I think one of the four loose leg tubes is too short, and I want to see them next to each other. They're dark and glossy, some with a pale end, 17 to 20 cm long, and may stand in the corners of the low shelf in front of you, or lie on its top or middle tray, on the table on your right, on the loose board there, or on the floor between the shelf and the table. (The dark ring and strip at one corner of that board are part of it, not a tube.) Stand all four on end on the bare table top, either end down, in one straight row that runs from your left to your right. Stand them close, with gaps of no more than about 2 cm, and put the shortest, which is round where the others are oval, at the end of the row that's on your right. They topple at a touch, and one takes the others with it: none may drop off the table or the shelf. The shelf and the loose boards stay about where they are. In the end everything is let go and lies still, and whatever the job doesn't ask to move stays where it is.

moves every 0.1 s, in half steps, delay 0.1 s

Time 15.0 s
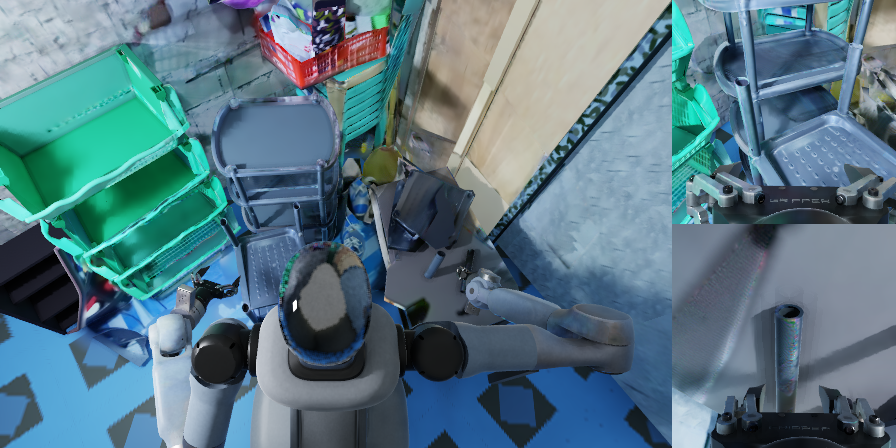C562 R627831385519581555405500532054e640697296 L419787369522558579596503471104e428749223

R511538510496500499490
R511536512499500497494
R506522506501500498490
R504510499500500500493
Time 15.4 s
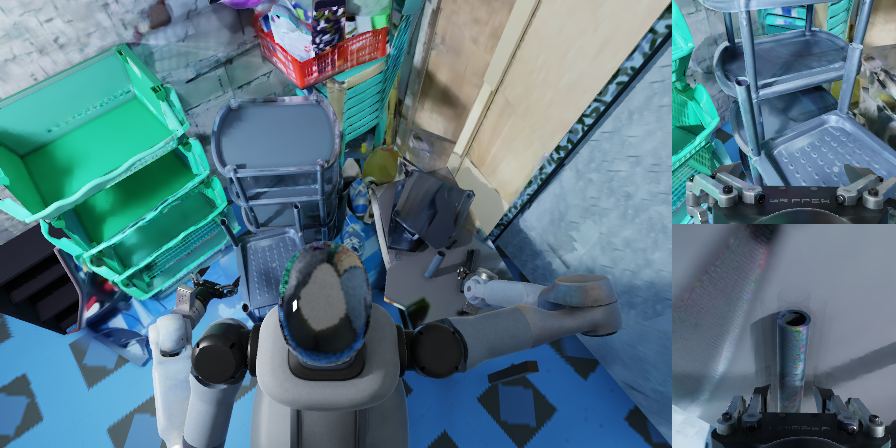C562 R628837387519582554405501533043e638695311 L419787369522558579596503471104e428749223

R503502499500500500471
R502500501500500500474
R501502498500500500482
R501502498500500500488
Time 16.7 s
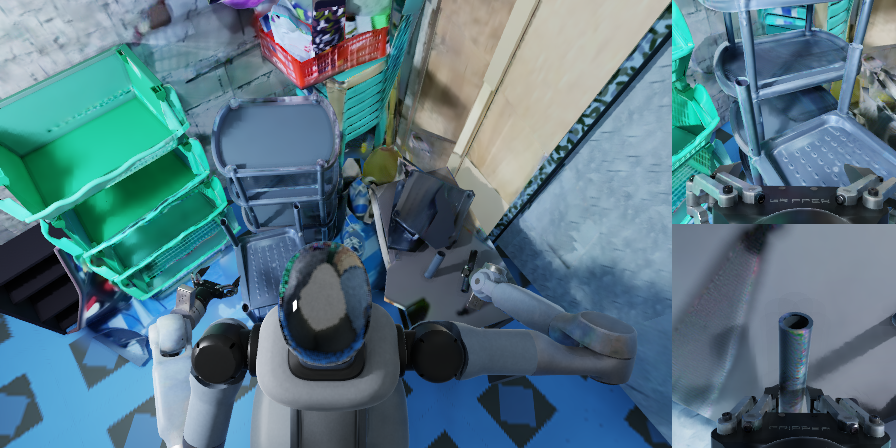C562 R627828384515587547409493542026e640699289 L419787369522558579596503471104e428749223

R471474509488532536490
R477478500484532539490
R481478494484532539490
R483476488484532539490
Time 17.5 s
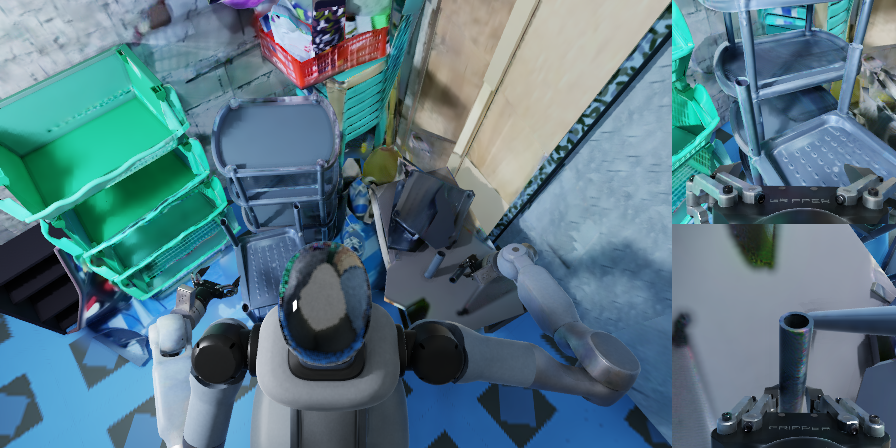C562 R615819379478594527452466581026e639706280 L419787369522558579596503471104e428749223

R492484493484532539490e504488514
R499488496483532538490
R504490495483534538490
R507492498483534538490
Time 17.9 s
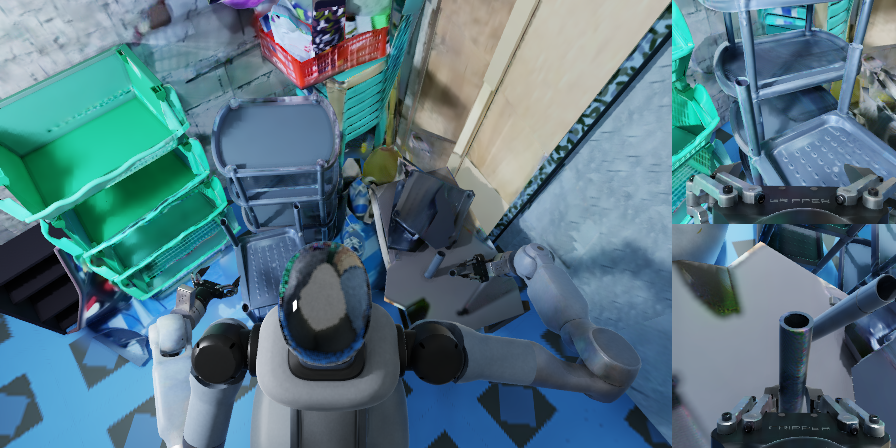C562 R611815378456587525485466593026e640704282 L419787369522558579596503471104e428749223

R505496498483532538490
R509496499481532536490
R509496499481532536490
R506502496481530536490
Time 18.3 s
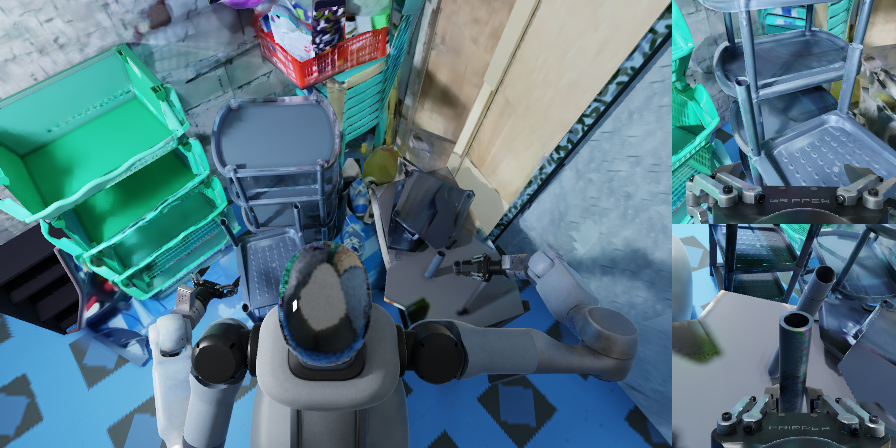C562 R610812380438573528517477596026e640698292 L419787369522558579596503471104e428749223

R503506492482528534490
R498512493485524526490
R493514496487518521490
R484512503491510514490e498518518
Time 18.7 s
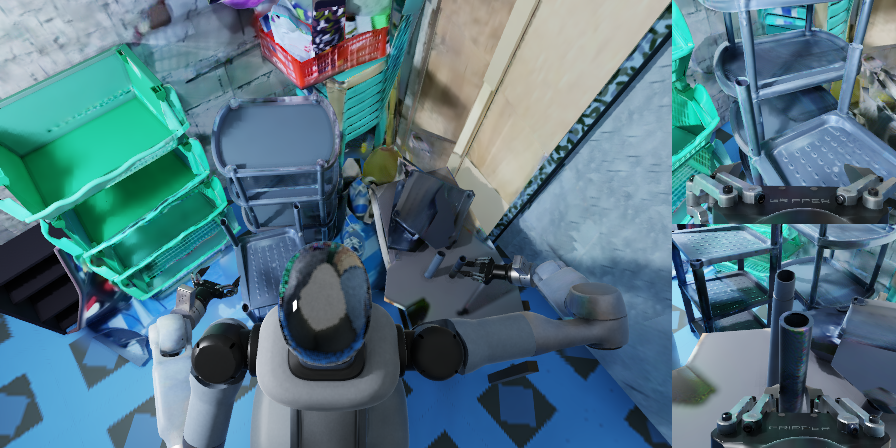C562 R609812380429561535540494592026e639694305 L419787369522558579596503471104e428749223

R481516506495506509490e499520508
R488508504498504506490
R496504499
hold
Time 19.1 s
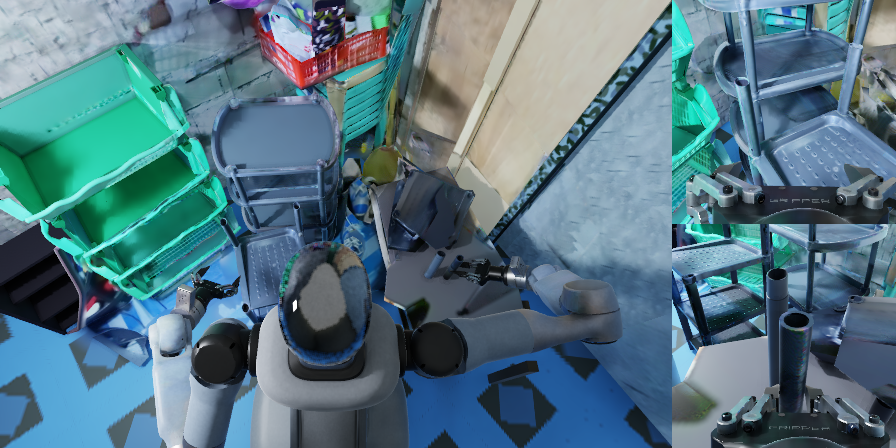C562 R607815381427558536544500590026e639697308 L419787369522558579596503471104e428749223

hold
hold
R497498501
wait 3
R487506506
R477514511
R473516512
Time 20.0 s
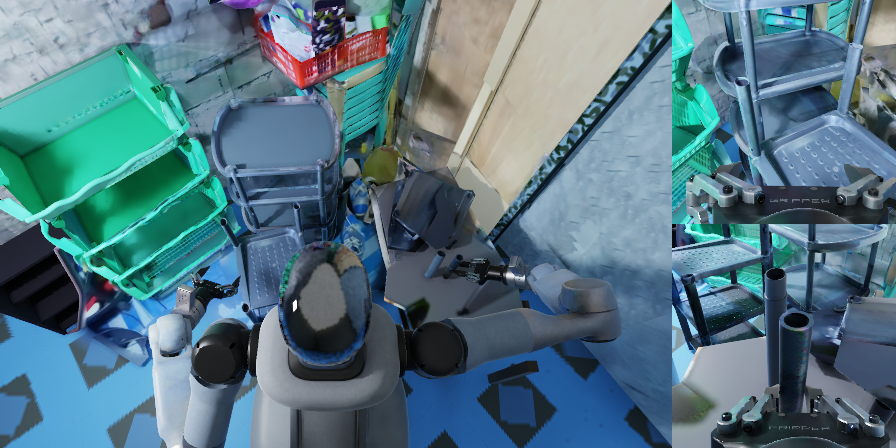C562 R605815382427558536544499590026e638697309 L419787369522558579596503471104e428749223

R478516507e500512500
R485514506e503514492
R492514504
R498512499
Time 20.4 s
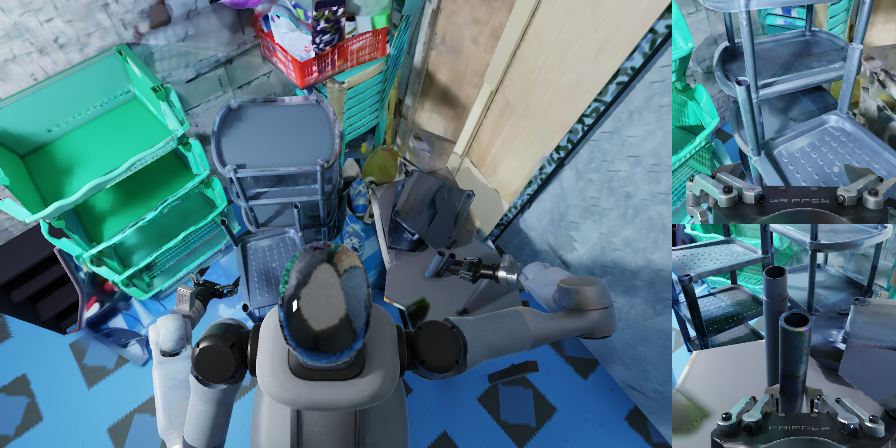C562 R601818384426558536543499590026e638699311 L419787369522558579596503471104e428749223

R500508500
R501504503
hold
R501500503501502498518e502502488
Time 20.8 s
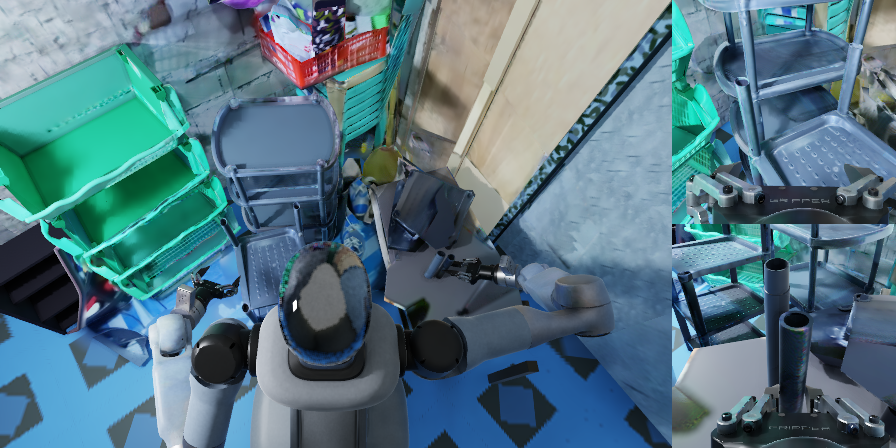C562 R601819384426558535543500590026e638700312 L419787369522558579596503471104e428749223

R502502501501502498518e503504486
R501502498500502500515
R501502498498500499505
hold
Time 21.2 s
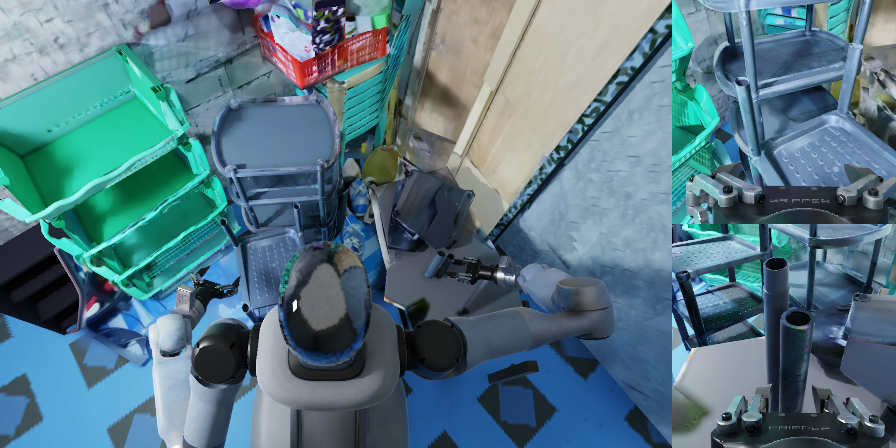C562 R601820384427558536544499590042e638700311 L419787369522558579596503471104e428749223

hold
hold
hold
hold
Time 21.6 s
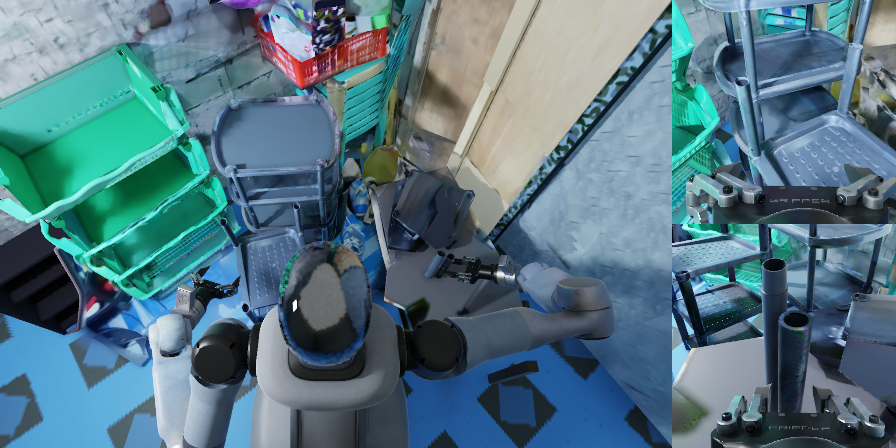C562 R601819384427558536544499590042e638700310 L419787369522558579596503471104e428749223

hold
hold
R513494492 L495510526505490498483
R526488486 L491518550510478495483
R540478482500504500500 L494522566513472494473e516540527
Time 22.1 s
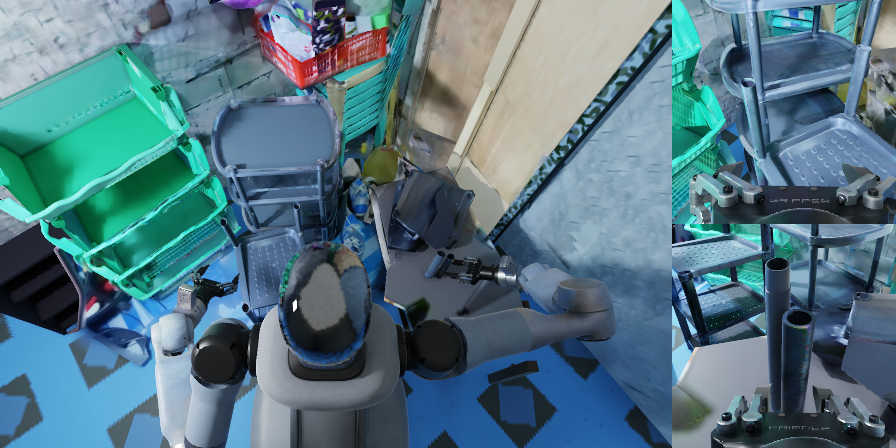C562 R602819382427559535543500590042e638700309 L417788373517556581597504476095e429752225

R540470482502506501500 L495520570513470494483e508538532
R530478487502506501500 L505516548508482494490
R527474482502508501510 L504514550506482494487
R532464473500512500510 L491514563508476496489e502544545
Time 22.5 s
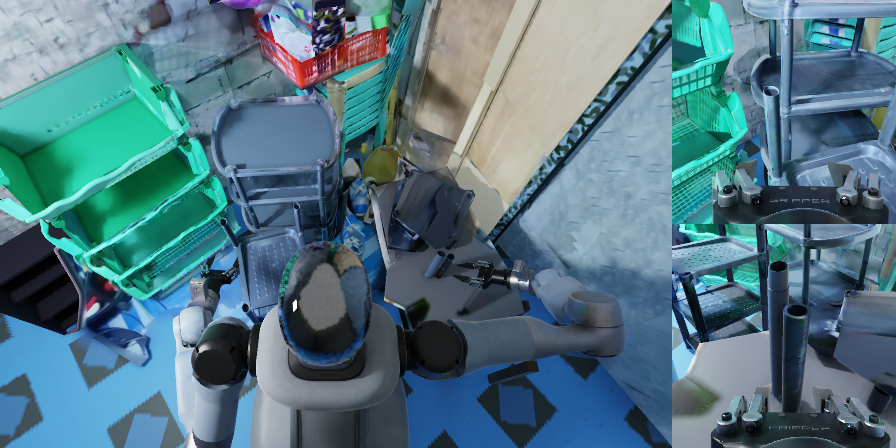C562 R610815378428558538547500588044e640699300 L415791384503550587600502495073e433760231

R537464472500516500508 L497514564508478494491e490540547
R527462477504516501512 L500514555506484496500
R522462480504514501510 L499512546504488495500
R520468479502514501507 L500510538503490497500e480520533
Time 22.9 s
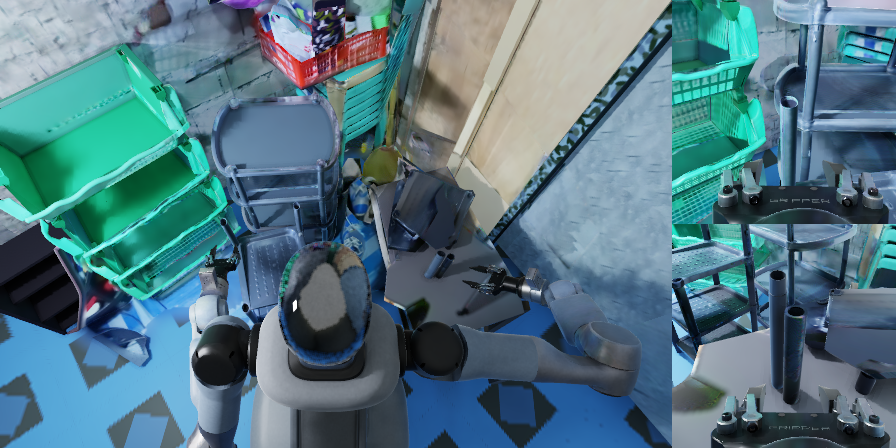C562 R617808372433559545556500583057e640699282 L413794396492546589600499510063e434767239

R512474489502510501500 L497508528501490498500e462508523
R508478490502508501509 L501508522
R507482492502508501509 L502508518
R507486492500506500506 L499508515500498500500e463496510
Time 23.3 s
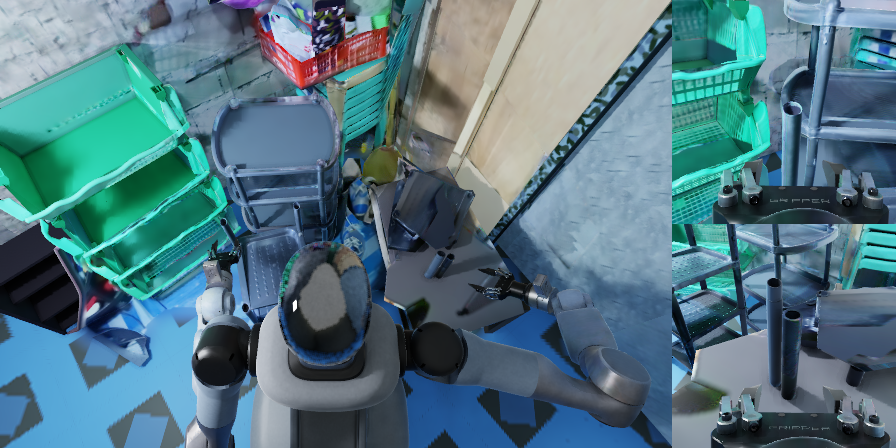C562 R620804369437558551562499578066e638700270 L413795401487545588599498515063e430770244

R506490494500504500500 L498506512e451490508
R504490495500504500500 L501506509
R504492493 L502506507
R504492493502504501500 L499504508e463492509
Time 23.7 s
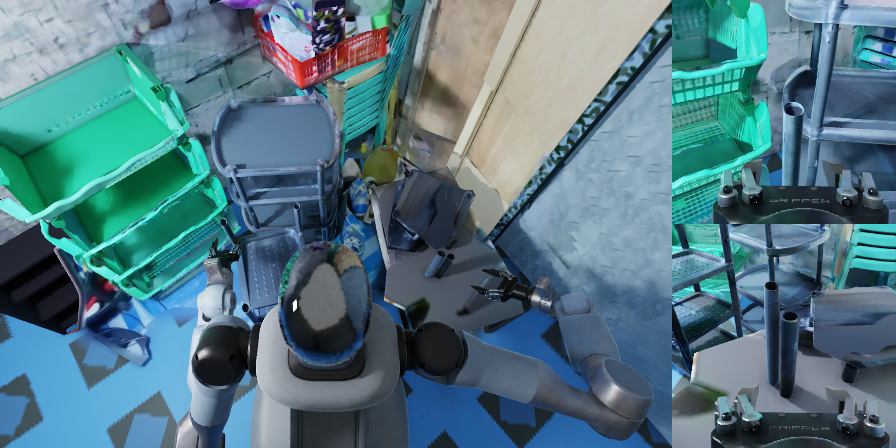C562 R621802367439559553565500576069e636700265 L412796403487545588599498516063e424769246

R504492495 L499504510501498498500e455488508
R504494493500504500500 L500506506
R503494499 L503504503
hold
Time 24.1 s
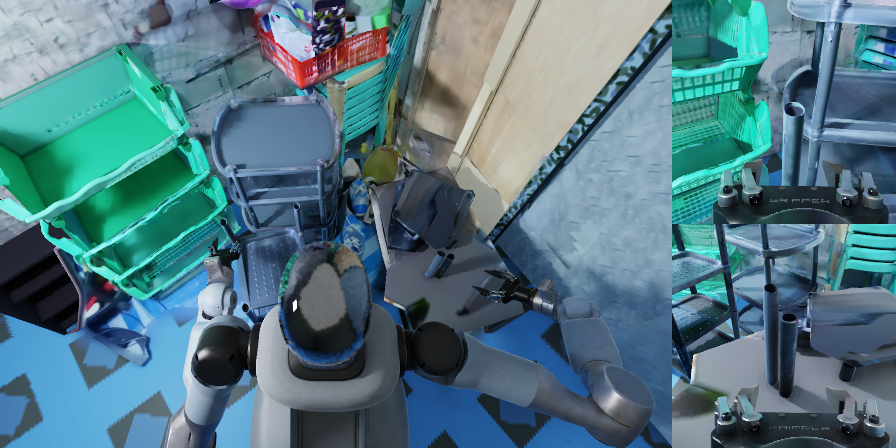C562 R622800366440558554567499575069e635700262 L412797404486545588599497517063e419768247

hold
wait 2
L499510510501502503500
L497518520
L496526524501504503493
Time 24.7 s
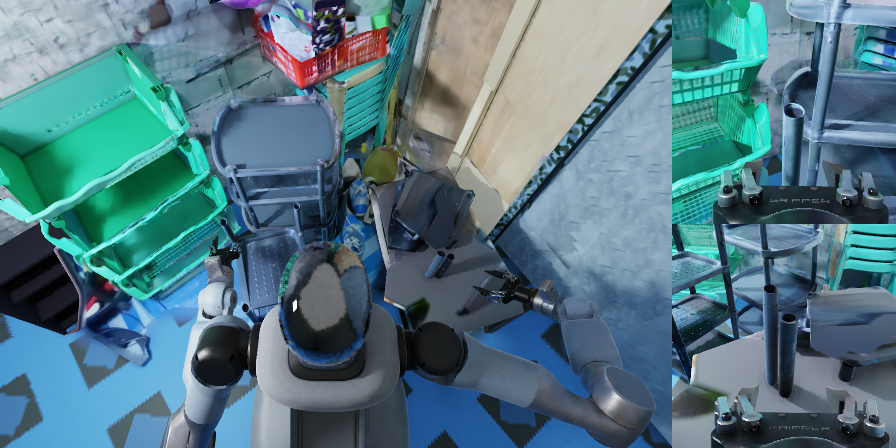C562 R622800366440558555567499574069e635700262 L412797406486544589599498516063e417768248

L497524527502506501493e465496522
L496526524500504500491e466498524
L495524526499502502494
L497522527500500500492
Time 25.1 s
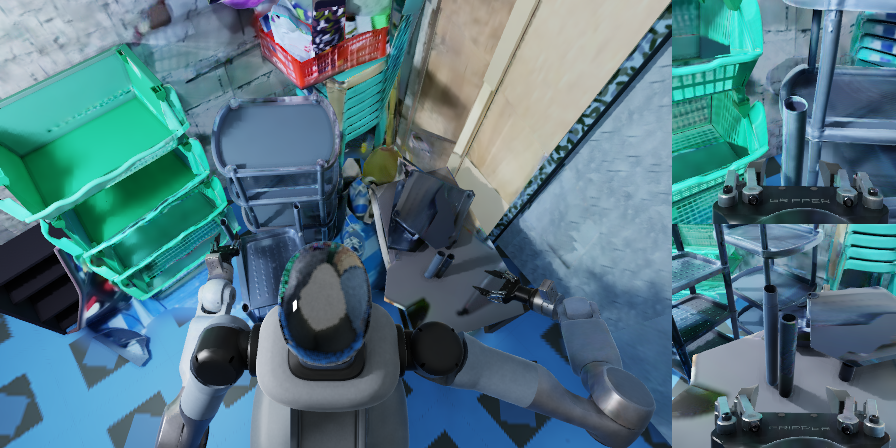C562 R622800366440558555567499574069e635700262 L411802411488544589599498514055e413769253

L497520527500500500494
L499512516500500500490
L500506506500500500493e485496507
L501500503500500500469e482492504
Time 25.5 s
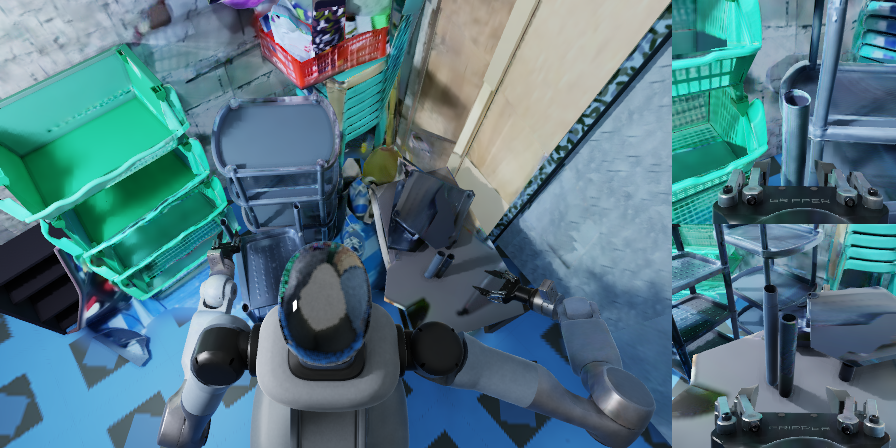C562 R622800366440558555567499574069e635700262 L411805415488544589599498514045e412771257

L502502501500502500472
L503502499500500500480
L501502498500500500492
L501500498500500500492
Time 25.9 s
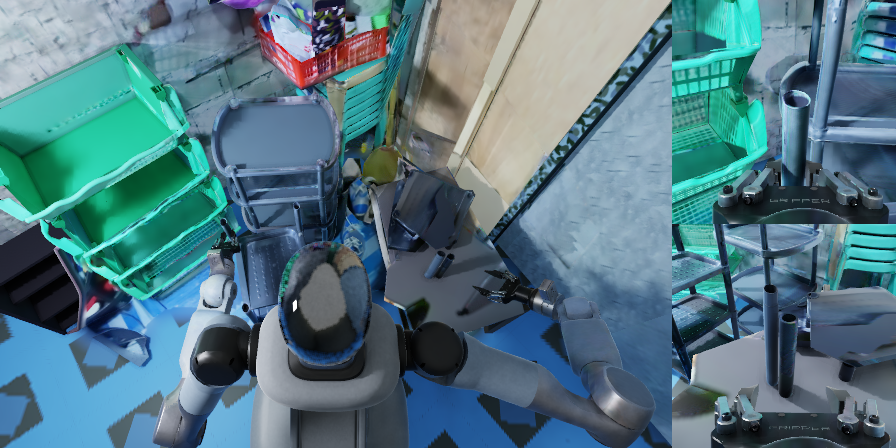C562 R622800366440558555567499574069e635700262 L411805415488543589599498514024e410770257

L502500501500500500492
hold
L500496500500500500477
L500492500
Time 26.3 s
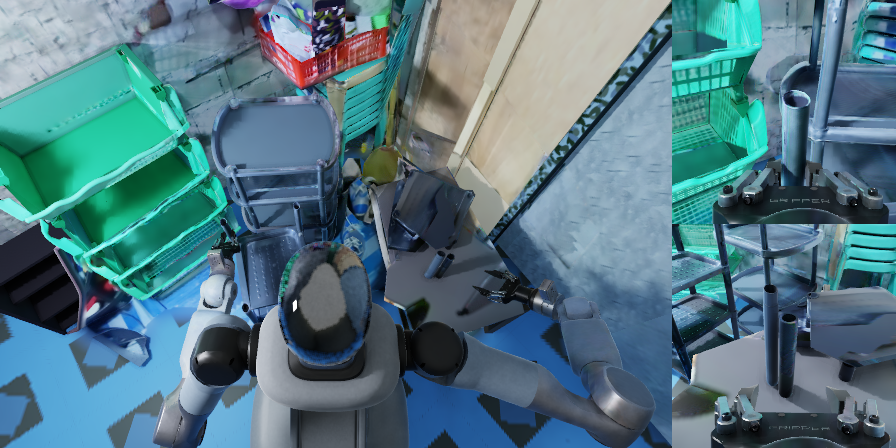C562 R622800366440558555567499574069e635700262 L411805415488543589599498514024e410770257

L500486500
L502488501
L501484503e482492502
L501482503e478490503
